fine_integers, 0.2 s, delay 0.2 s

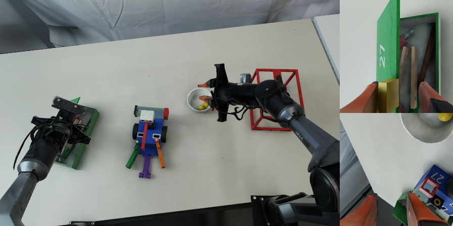R 357 -125 173, 48 59 -65, -82 4 -57, 22. L 318 308 130, 50 20 -84, -36 -83 -42, 36. Camera 9 -5 867, 39 -1 -92, -12 -99 -4
35693,-12529,17279,-17348,14721,198,2213,31834,30789,12967,-26492,6666,-6422,3608

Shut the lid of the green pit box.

35690,-12524,17269,-17347,14721,200,2278,30756,27725,7991,-23410,5921,-4822,3584
